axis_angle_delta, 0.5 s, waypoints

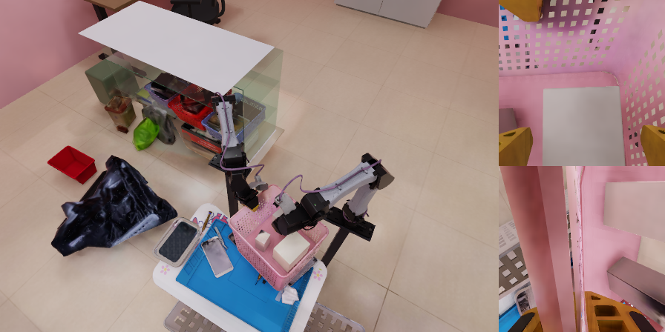R 211 -57 123, 19 61 -77, 25 73 64, 2. L 201 69 152, -19 -53 -83, -95 32 1, 74. Camera 719 213 1182, -52 -30 -80, -49 87 0

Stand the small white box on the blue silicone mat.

right position: 0.0 0.0 0.0; gripper: 0.0
left position: 0.1 -0.2 -0.7; rotation: 0.01 0.38 0.92 0.7; gripper: 7.3
